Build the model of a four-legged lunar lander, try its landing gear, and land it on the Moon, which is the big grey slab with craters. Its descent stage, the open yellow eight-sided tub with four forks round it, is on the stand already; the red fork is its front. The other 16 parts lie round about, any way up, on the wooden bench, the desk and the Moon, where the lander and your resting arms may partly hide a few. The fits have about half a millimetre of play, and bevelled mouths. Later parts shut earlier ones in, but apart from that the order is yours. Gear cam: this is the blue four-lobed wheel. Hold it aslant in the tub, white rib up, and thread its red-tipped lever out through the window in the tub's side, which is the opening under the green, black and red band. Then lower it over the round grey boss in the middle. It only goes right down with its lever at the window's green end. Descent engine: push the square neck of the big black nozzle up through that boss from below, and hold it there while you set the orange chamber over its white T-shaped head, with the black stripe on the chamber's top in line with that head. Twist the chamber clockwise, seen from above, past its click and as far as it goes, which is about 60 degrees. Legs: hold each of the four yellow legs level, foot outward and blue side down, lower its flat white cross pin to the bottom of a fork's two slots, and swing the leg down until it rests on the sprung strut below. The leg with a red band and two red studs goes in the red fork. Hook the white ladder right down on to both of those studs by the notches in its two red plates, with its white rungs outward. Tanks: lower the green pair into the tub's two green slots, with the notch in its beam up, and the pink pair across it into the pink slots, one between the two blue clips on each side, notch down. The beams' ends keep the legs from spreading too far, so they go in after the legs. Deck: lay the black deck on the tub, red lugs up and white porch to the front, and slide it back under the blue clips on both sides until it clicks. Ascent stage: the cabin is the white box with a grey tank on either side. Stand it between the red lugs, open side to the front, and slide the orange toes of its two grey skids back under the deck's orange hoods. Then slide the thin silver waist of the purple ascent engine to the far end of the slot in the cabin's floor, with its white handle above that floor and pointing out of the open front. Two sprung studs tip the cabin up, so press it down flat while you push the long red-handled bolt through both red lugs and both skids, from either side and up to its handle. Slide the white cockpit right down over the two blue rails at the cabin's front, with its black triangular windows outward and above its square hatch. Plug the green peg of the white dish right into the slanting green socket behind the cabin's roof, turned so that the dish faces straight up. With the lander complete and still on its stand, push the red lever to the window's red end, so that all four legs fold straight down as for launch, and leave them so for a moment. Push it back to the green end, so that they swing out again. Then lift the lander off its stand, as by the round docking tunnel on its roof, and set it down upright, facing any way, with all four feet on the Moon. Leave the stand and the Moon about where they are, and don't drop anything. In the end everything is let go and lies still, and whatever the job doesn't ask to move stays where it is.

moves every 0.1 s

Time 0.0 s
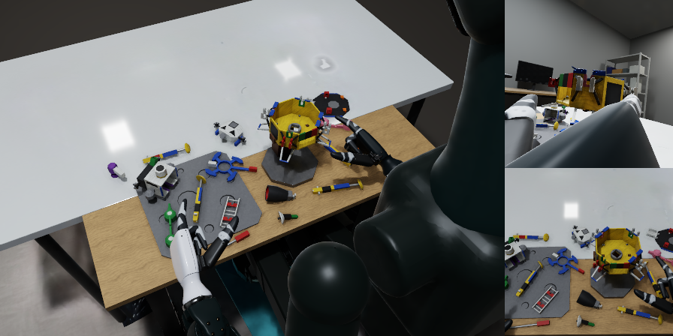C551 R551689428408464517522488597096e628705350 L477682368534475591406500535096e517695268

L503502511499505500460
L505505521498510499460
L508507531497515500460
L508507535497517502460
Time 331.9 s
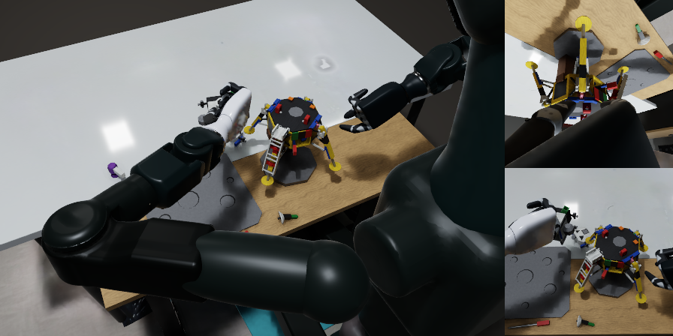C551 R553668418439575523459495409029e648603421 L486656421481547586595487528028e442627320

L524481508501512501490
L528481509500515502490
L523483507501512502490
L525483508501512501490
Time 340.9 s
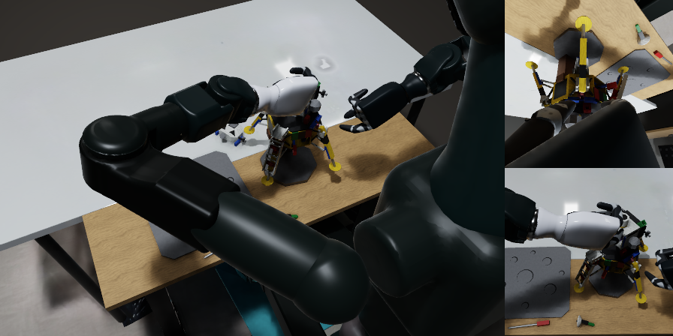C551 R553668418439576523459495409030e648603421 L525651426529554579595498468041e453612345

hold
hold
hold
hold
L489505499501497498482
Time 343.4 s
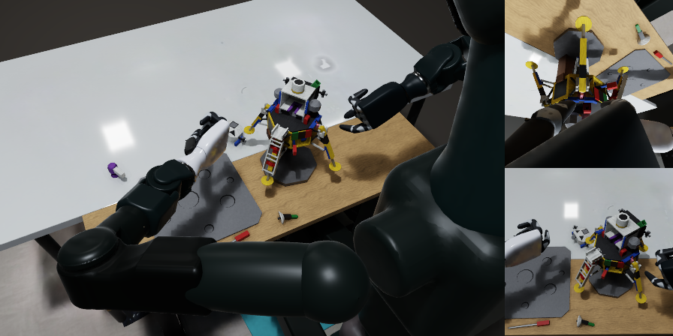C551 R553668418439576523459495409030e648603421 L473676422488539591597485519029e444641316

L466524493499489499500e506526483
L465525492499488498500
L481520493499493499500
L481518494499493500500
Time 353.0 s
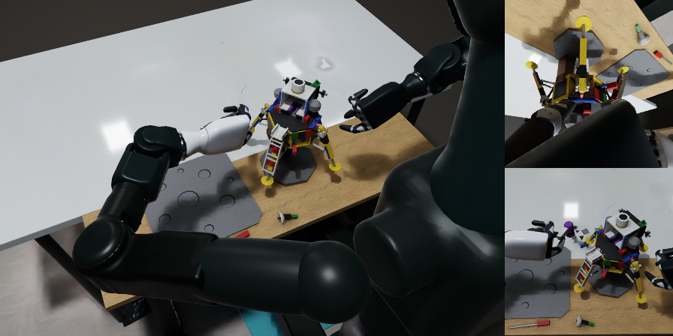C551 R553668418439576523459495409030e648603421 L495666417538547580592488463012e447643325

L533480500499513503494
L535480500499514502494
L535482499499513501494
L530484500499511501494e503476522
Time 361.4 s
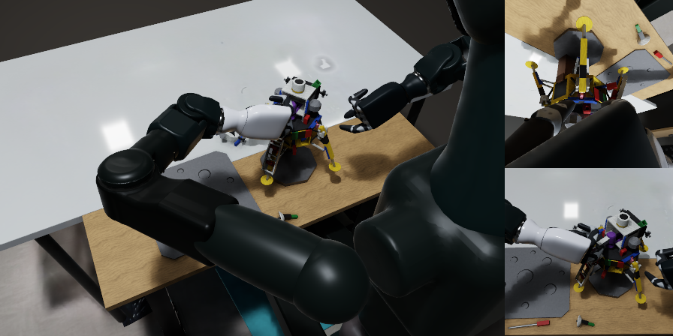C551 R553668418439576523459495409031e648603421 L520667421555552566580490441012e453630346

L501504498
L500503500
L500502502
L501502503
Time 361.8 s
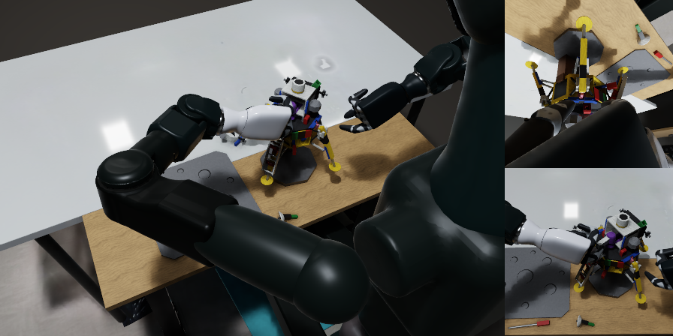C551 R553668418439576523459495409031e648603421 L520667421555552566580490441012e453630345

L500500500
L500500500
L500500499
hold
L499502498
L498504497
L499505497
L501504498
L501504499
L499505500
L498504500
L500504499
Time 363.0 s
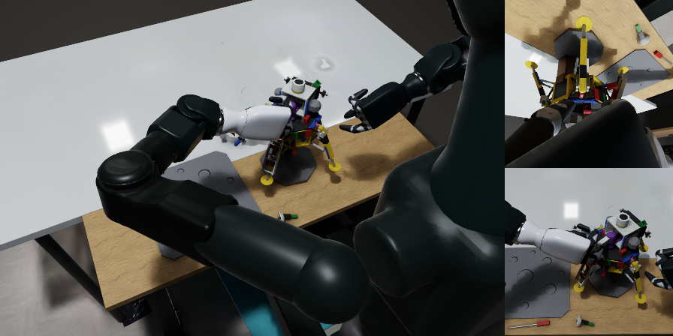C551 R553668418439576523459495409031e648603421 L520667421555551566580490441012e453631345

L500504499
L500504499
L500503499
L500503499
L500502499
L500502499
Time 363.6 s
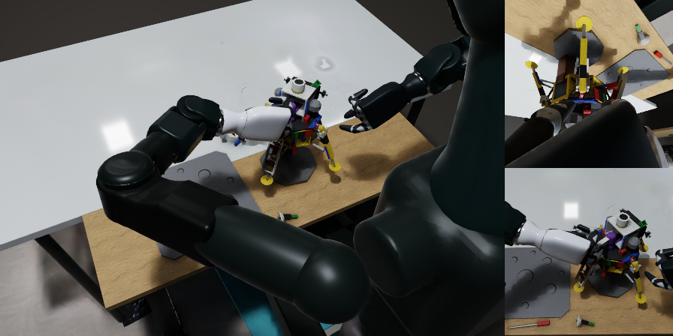C551 R553668418439576523459495409031e648603421 L520668421555551566580490441012e453631345

hold
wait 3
L501498502
L502496504
L502496505
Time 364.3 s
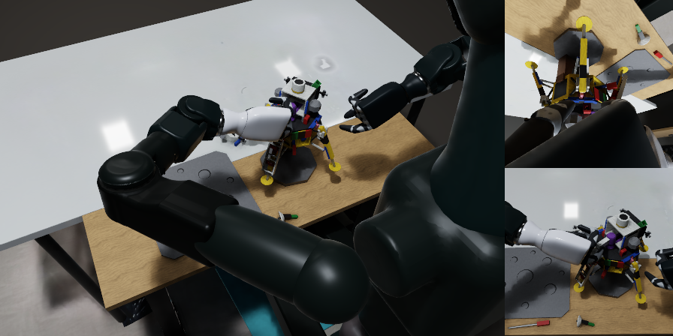C551 R553668418439576523459495409031e648603421 L520668422555552566580491441012e454631346

L502496504
L503497503
L503497503
L503497505
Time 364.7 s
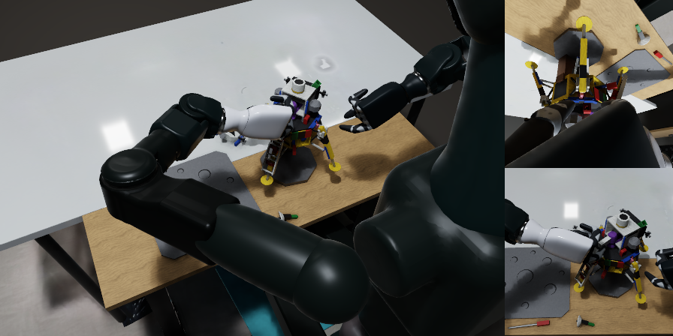C551 R553668418439576523459495409031e648603421 L520668423555552566580491441012e454631347

L504497506
L505497506
L500500500
L500500500
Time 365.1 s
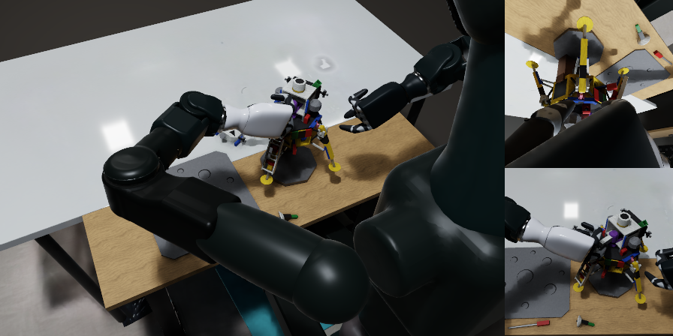C551 R553668418439576523459495409031e648603421 L520668423555552565580491440012e455631348

L500499500
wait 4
L500499499
L500499497
L500499498
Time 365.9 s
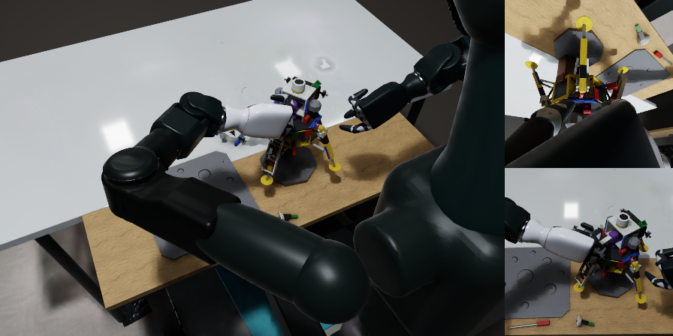C551 R553668418439576523459495409031e648603421 L521668423555552566580491441012e455631347

L501498499
L502498501
L503498502
L503499504
L503499505
L505499505
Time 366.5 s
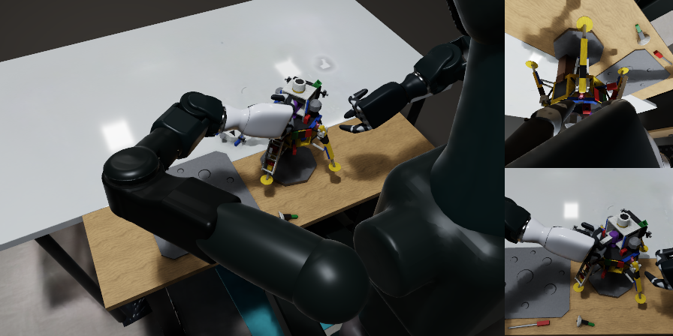C551 R553668418439576523459495409031e648603421 L521668424555552566580491441012e455631348

L500500500
L500500500
L500500499
L500499499
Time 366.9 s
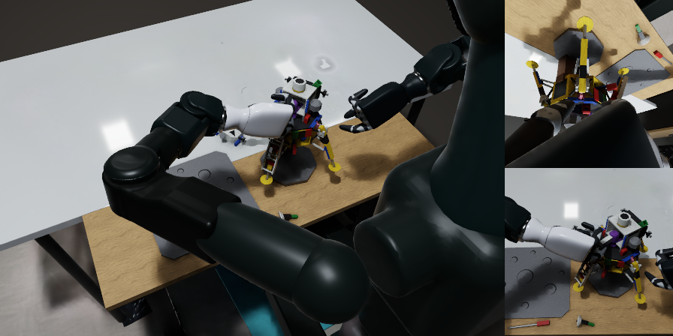C551 R553668418439576523459495409031e648603421 L521668424555552565580491440012e455631348

hold
hold
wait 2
L499501499
L498503498
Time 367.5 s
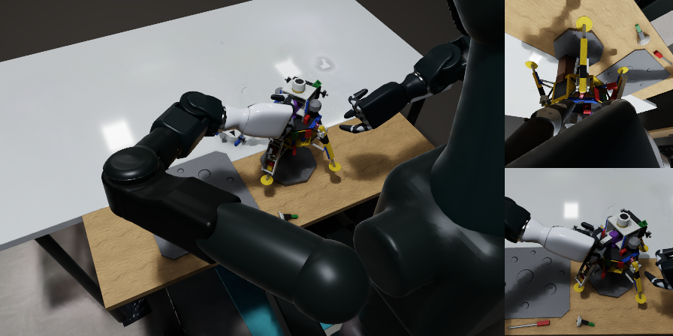C551 R553668418439576523459495409031e648603421 L521668423555552566580491441012e455631348

L499503498
L501502498
L501502498
L501502498
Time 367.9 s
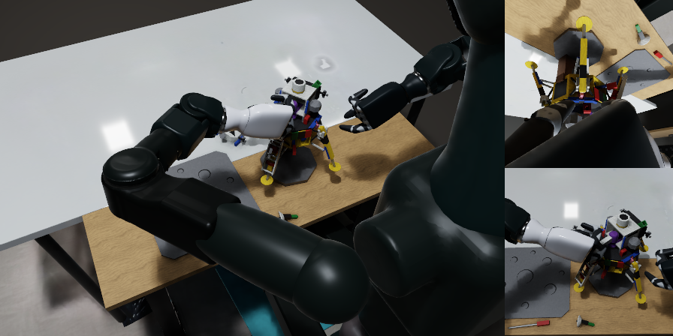C551 R553668418439576523459495409031e648603421 L521668423555552566580490441012e455631347

L500502498
L500502498
L501502498
L501501499
hold
L500500499500500503494
L500499500501500505494
L501499500501501505494
L500498502501501505494
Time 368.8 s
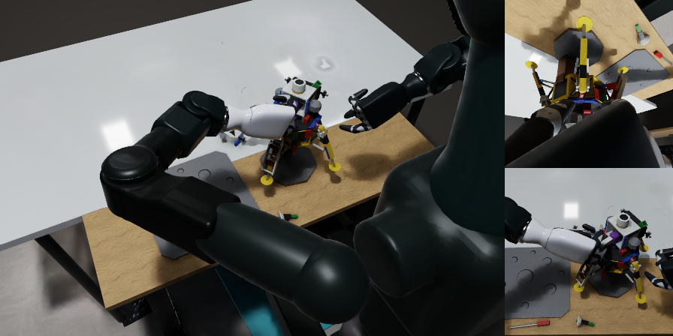C551 R553668418439576523459495409031e648603421 L521668423553553566580494440012e454630347

L501498503501500503494
L502498505
L503499507
L503499508
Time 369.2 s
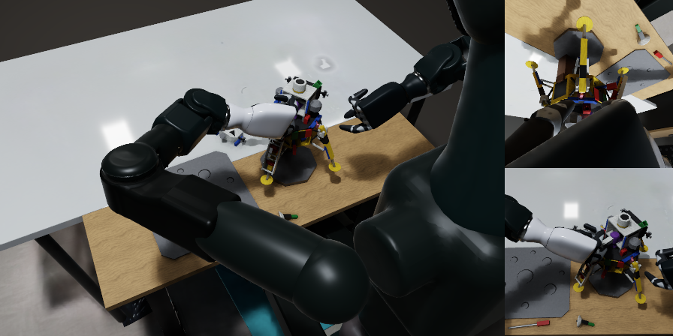C551 R553668418439576523459495409031e648603421 L521667423553554566580496440012e455629348

L500500500
L500500500
L498500501
L499499502
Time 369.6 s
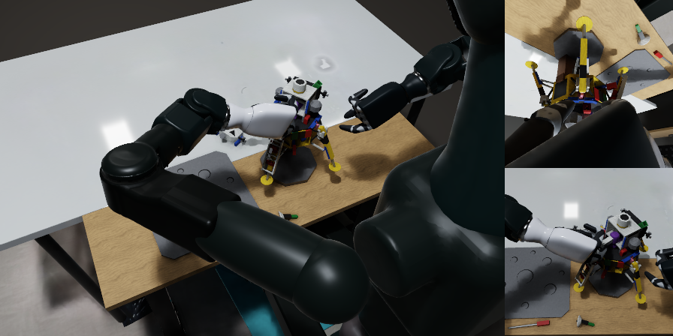C551 R553668418439576523459495409031e648603421 L521668423552554566580496440012e454629348

L499499502
L499499502
L499499502
L499498502500502499494
L499498502500504498494
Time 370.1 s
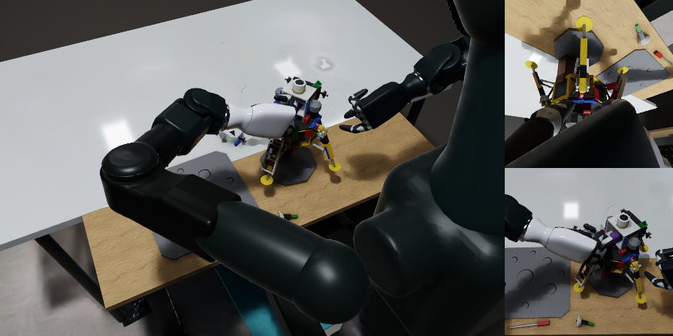C551 R553668418439576523459495409031e648603421 L521668423553554565579496439012e455629348

L500498501500505498494
L500497501500504498494
L500497501500504499494
L500498501500504499494
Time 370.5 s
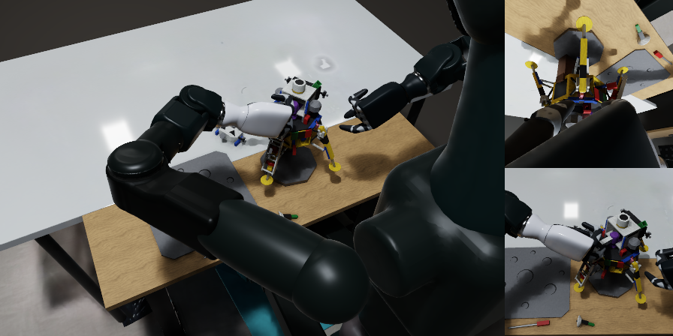C551 R553668418439576523459495409031e648603421 L521668423558553562576495435012e456630350

L501499502
L502499503
L503498504
L504498505
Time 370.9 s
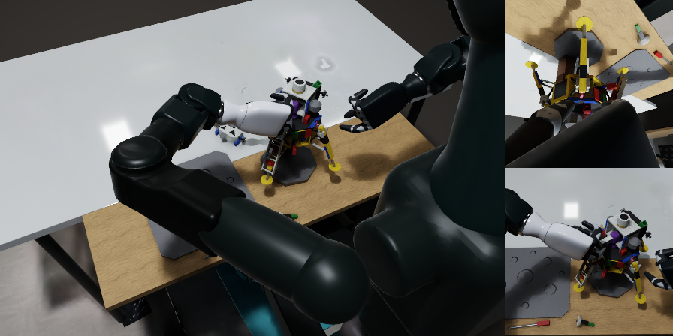C551 R553668418439576523459495409031e648603421 L521668424559553561574494433012e457629351

L500500500
L500500500
L500499500
hold
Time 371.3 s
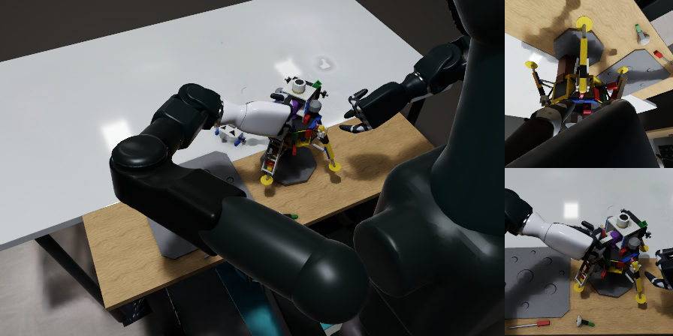C551 R553668418439576523459495409031e648603421 L520668424559553561574494433012e457628352

hold
hold
L500498500
L500497499499500499494
L500496500
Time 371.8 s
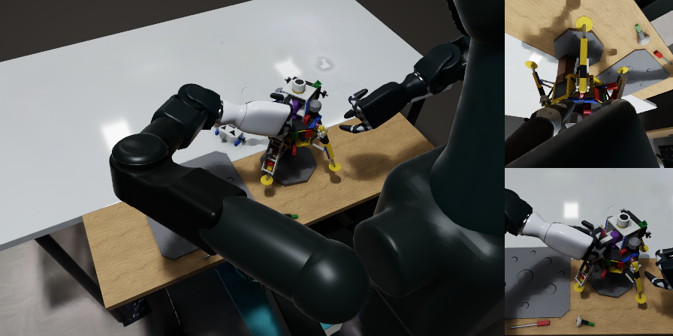C551 R553668418439576523459495409031e648603421 L520668424559553561575493434012e457627352

L500496501
L501497503
L502498503
L503499504e502503503
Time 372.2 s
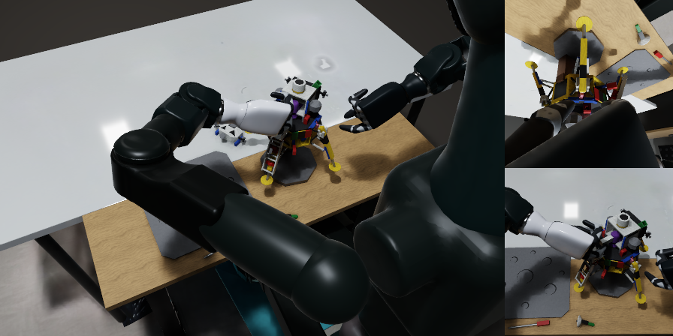C551 R553668418439576523459495409031e648603421 L521668424559554560574493434012e458626353

L504498504
L504498505
L503498505
L503499505
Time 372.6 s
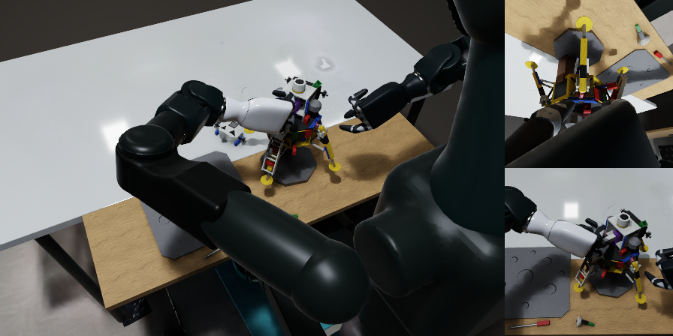C551 R553668418439576523459495409031e648603421 L522668426559553561575493434012e459626355

L503499504e503502504
L504499504e503502503
L504499504
L503499504
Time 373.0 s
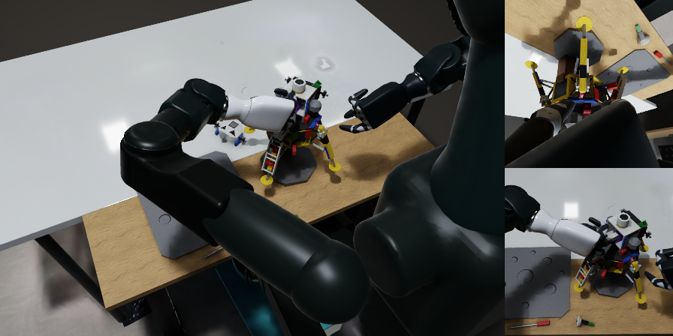C551 R553668418439576523459495409031e648603421 L523668428559553561575493434012e461625356

L503498504
L503498503
L502498503e502502502
L502498502
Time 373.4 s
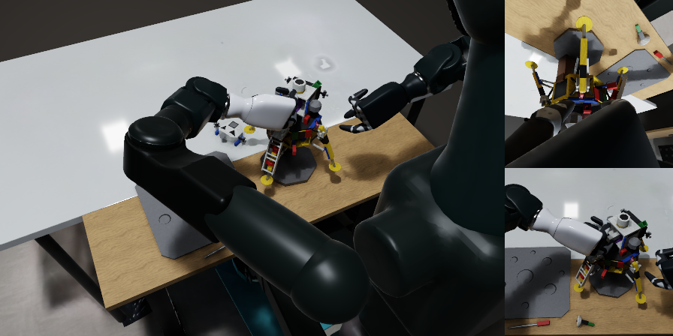C551 R553668418439576523459495409031e648603421 L523668429559554560575493434012e462624358

L501498501
Le499503499
Le499505498
Le498505498
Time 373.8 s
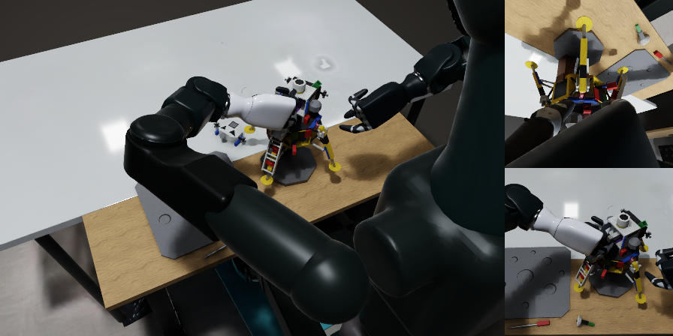C551 R553668418439576523459495409031e648603421 L524668429559554560574493434012e462623358

Le498506498
Le498506498
Le498506498
Le498506498
L500501500
L500503500
L501501501
L502500502e500505500
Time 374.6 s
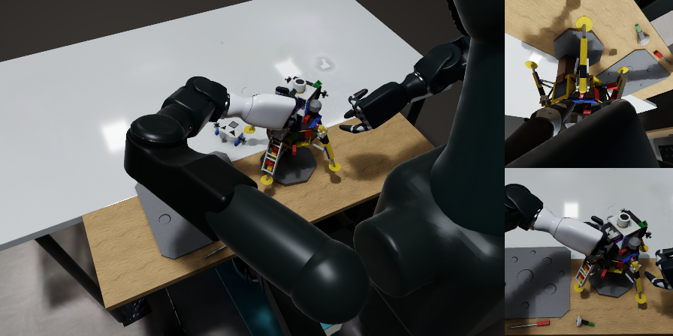C551 R553668418439576523459495409031e648603421 L524668429559553560574493433012e462624358

L502500501e500505499
hold
L500500500
hold
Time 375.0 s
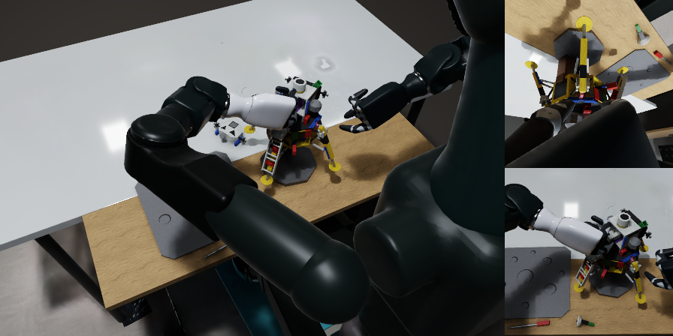C551 R553668418439576523459495409032e648603421 L524668429559553560574493433012e463623359

hold
hold
hold
hold
L500502500500500500521
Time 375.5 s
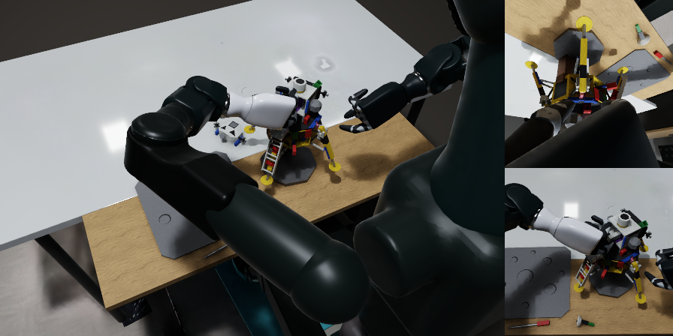C551 R553668418439576523459495409032e648603421 L524668429559553560574493433012e463623359

L500503499499500500521
L500502499499500500512
L499503499499500501505e499503499
L496501497e495504495
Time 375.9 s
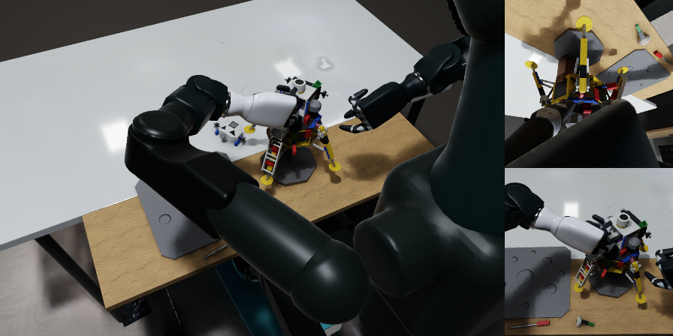C551 R553668418439576523459495409032e648603421 L524667430560553561574493433020e463622359

L494498494
L491498489
L488497486e486501484
L489498489e489503486
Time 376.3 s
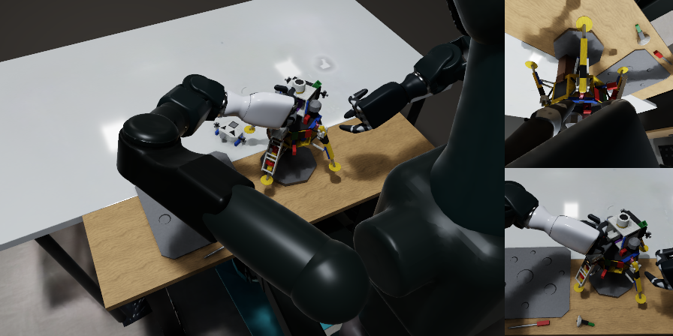C551 R553668418439576523459495409032e648603421 L522664427560553561574493433020e460621356

L487493487
L484492482
L487494487
L492498494e494501491
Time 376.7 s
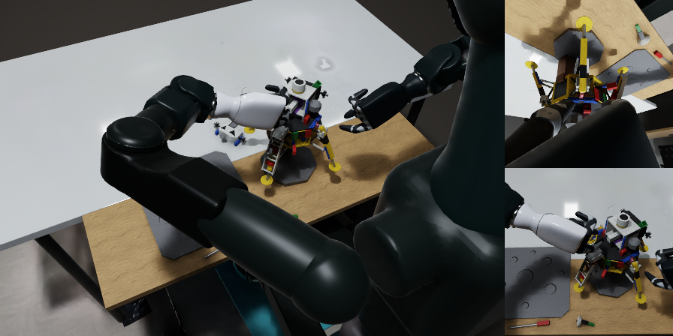C551 R553668418439576523459495409032e648603421 L518661423559553561575493434020e456618351

L497502497e497506495
L499503497
L499505497
L499505498e498506497
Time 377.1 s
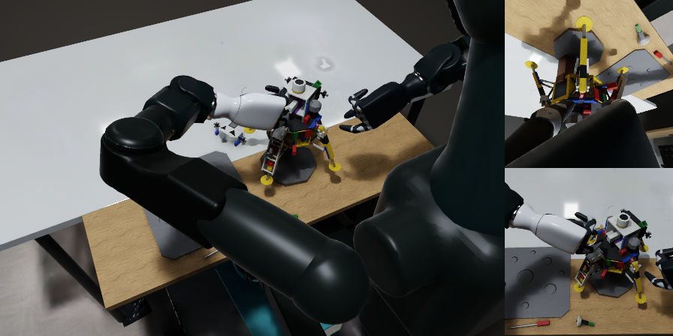C551 R553668418439576523459495409032e648603421 L518661422559553561575493434020e456618351

L499502499e498506497
hold
L499502499
Le498505498
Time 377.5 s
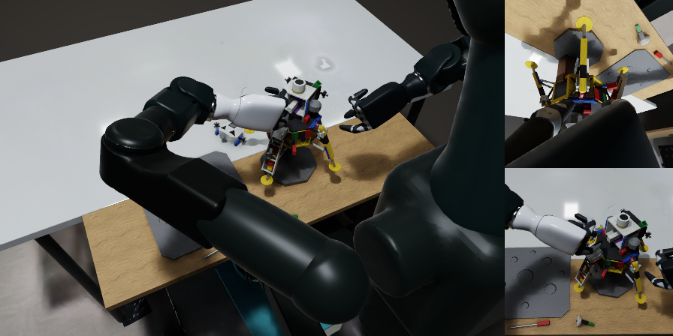C551 R553668418439576523459495409032e648603421 L517662422559554560575492434020e456618351

Le498506497
Le498506497
Le498507497
Le498507497
Le498507497
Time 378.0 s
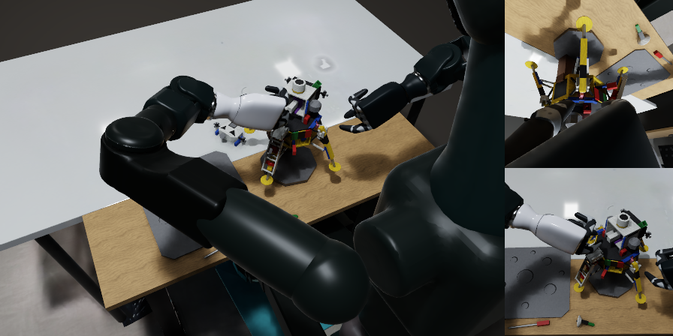C551 R553668418439576523459495409032e648603421 L518662422559553561575493434021e456618351

Le498507497
Le498507497
L492499492501500501508
L483497484502500501508
L478502479501495495506
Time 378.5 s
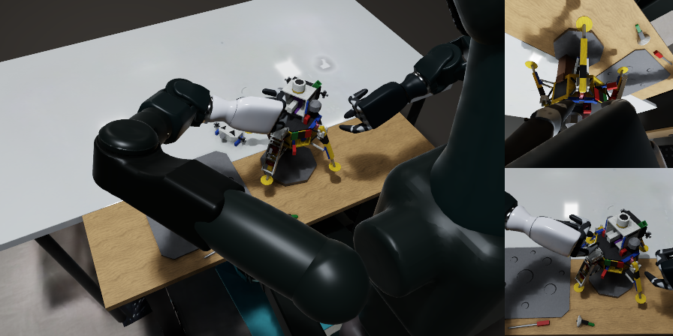C551 R553668418439576523459495409032e648603421 L515660419560551562574493433025e454618347

L479507477499491490500
L487512479497489486500e482536463
L492514484497489484500e486544465
L493513488497488482500
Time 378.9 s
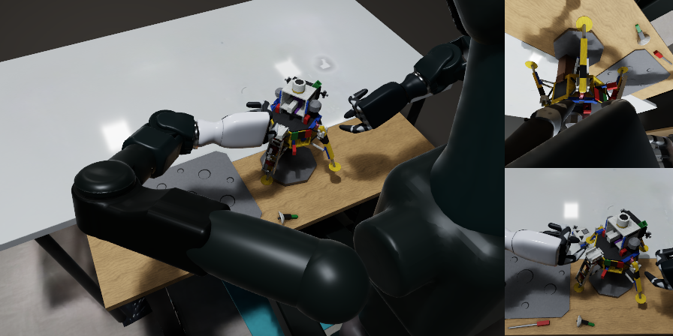C551 R553668418439576523459495409032e648603421 L510662413560542569580478444025e448627335

L493515488496487483500
L495512489496487484500
L495511489496487484500e498537468
L495511489495488484500e500540467
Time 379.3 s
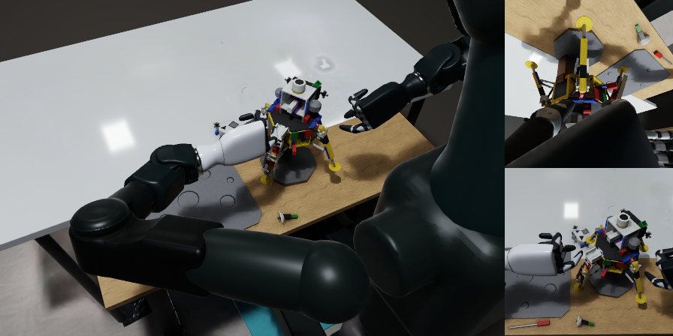C551 R553668418439576523459495409032e648603421 L509664410556531577581459458025e446638326

L494513488494487483500
L493514489493487484500
L493512489493487485500
L493512489493487485500e507532469
